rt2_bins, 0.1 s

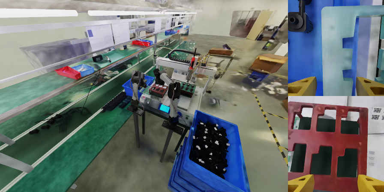R 334 70 393, 60 5 -80, 10 -100 1, 45. L 414 357 200, 36 2 -93, 5 -100 0, 40. Camera -639 -262 1052, 66 38 -64, 50 -87 0

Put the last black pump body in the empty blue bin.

0 128 128 128 128 128 128 136 128 128 128 128 128 128 149
